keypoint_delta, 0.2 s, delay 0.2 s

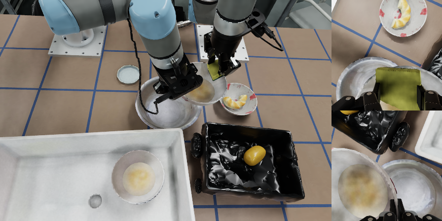R 74 528 376, 27 95 14, -86 31 -41, 6. L 185 499 444, 7 99 8, 48 4 -88, 47. Camera 798, 5 86 50, 100 -6 0

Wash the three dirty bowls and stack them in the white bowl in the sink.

R500500500495502498506498503 L496513499450499516492502448
